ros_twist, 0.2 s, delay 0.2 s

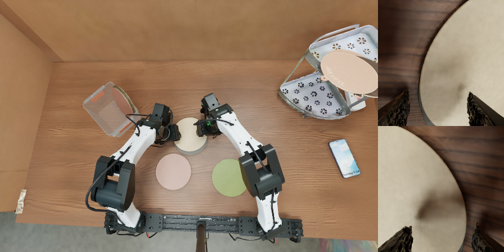R 381 -15 24, -5 31 -95, 16 -94 -32, 51. L 356 120 24, 6 -30 -95, 17 -94 31, 49. Camera 152 -10 945, 27 7 -96, 3 -100 -6

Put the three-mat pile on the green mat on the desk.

right_twist: {linear: {x: -0.004, y: 0.015, z: -0.010}, angular: {x: 0.00, y: 0.00, z: 0.00}}
right_gripper: {position: 0.051}
left_twist: {linear: {x: 0.002, y: -0.016, z: -0.008}, angular: {x: -0.01, y: 0.01, z: 0.01}}
left_gripper: {position: 0.048}
